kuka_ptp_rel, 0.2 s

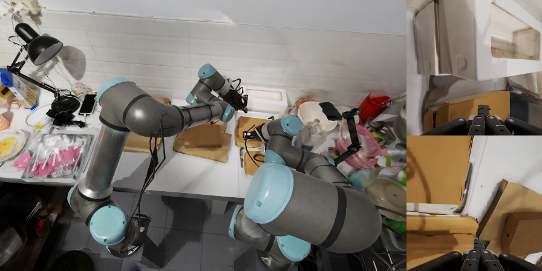R joints 72 -97 140 -150 -63 -22, 458 -184 132, 38 35 -85, -22 93 29, 0. L joints 53 -51 85 -151 -125 137, 617 -180 147, -4 -69 -72, -4 -72 69, 1. Camera -165 -1 1015, 57 2 -82, 7 -100 2

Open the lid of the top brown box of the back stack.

R: PTP_REL {A1 0.33, A2 0.40, A3 -0.20, A4 -0.55, A5 -0.10, A6 1.32}
L: GRIP(0.0)
